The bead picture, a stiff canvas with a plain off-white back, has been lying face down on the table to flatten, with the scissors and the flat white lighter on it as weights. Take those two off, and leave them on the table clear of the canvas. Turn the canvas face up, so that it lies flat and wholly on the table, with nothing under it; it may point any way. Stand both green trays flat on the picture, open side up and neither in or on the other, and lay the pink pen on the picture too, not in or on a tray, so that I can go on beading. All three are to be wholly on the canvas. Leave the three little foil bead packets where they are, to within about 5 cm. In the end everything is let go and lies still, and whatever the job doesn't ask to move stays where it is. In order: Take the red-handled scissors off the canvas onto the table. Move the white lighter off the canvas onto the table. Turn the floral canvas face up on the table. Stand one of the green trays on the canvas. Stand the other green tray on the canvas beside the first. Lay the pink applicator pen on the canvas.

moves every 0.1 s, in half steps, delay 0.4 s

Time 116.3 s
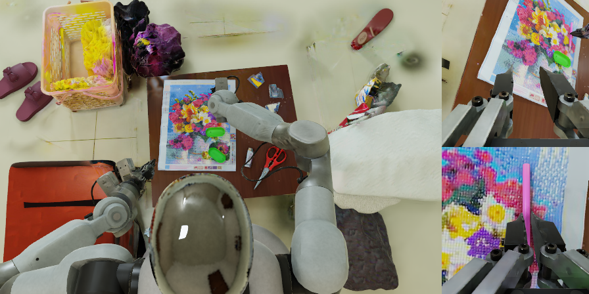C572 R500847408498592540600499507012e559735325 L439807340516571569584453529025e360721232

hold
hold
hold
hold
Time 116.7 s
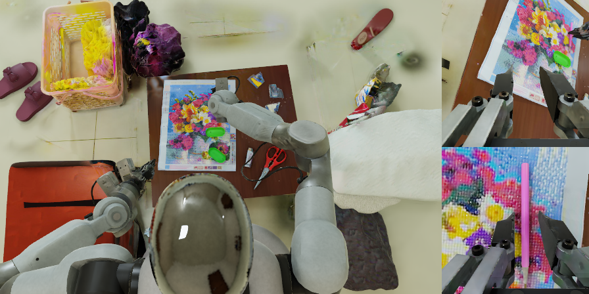C572 R501847408498592540600499507022e560735325 L439807340516571569584453529025e360721232

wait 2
R498472500
R500444498
R521414485504498502505
R542400467508496503505
R568414442510494503512
R572424427512490503510
R581434417514490503515
R583436417514492503510e631476420
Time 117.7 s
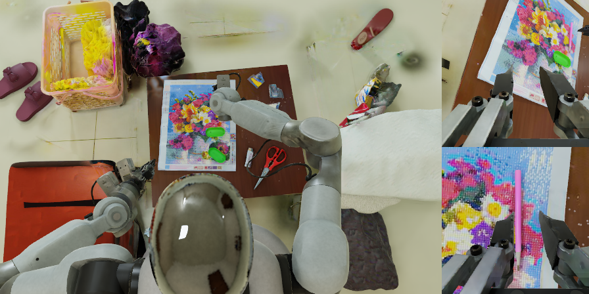C572 R504836405498591541600499507024e570731325 L439807340516571569584453529025e360721232

R585436416514492503514e622474408
R581436417512492505510
R577440419512492503514
R577444423512494503509
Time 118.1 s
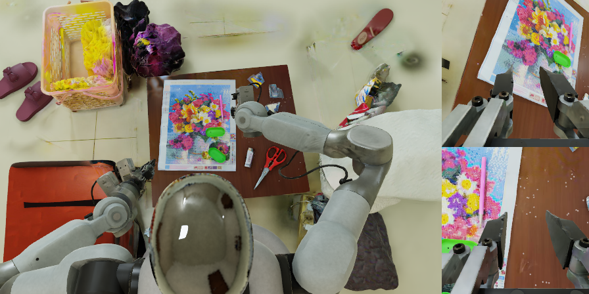C572 R524821391494586551599499512041e599722313 L439807340516571569584453529025e360721232

R556456442508496503509
R540468459506498502505
R515482481
R505494492
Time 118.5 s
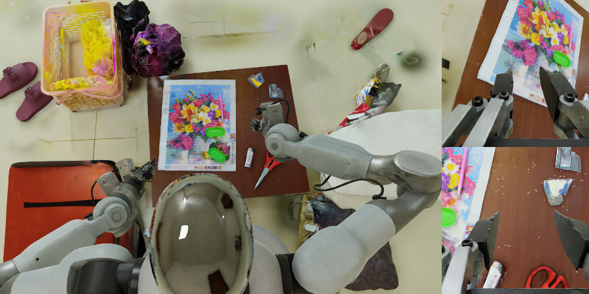C572 R539811378491581558599500517053e618716297 L439807340516571569584453529025e360721232

hold
hold
hold
hold
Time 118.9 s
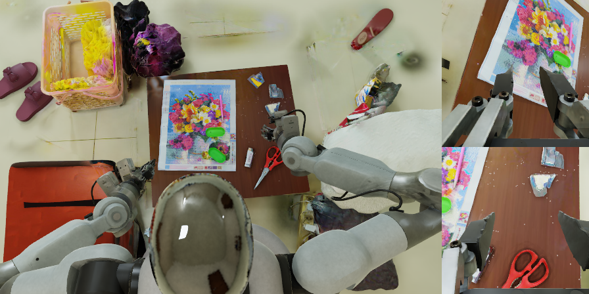C572 R546806371489579561598500518060e625711286 L439807340516571569584453529025e360721232

hold
hold
hold
hold
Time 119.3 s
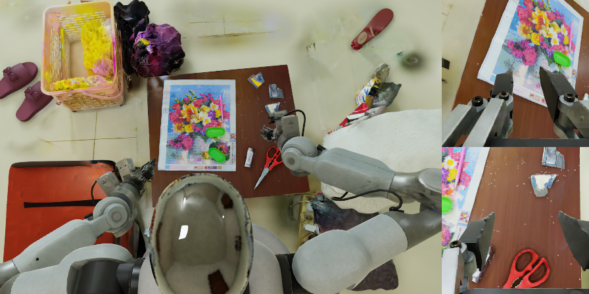C572 R546806371489579561598500518060e625711286 L439807340516571569584453529025e360721232

hold
hold
hold
hold
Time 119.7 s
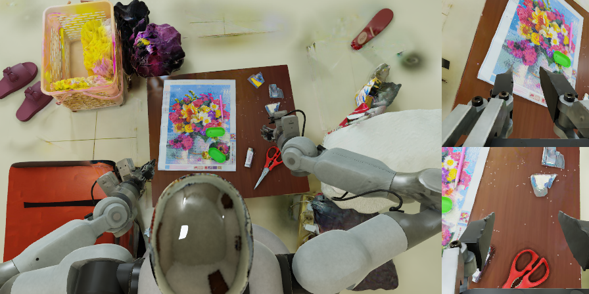C572 R546806371489579561598500518060e625711286 L439807340516571569584453529025e360721232

hold
hold
hold
hold
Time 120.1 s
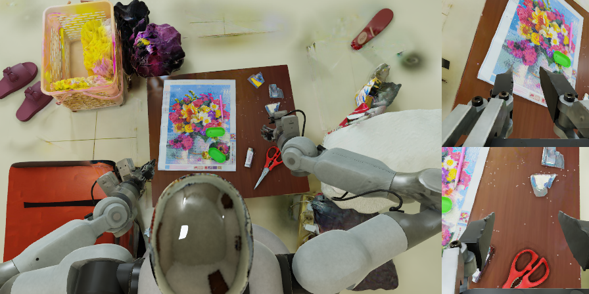C572 R546806371489579561598500518060e625711286 L439807340516571569584453529025e360721232

done
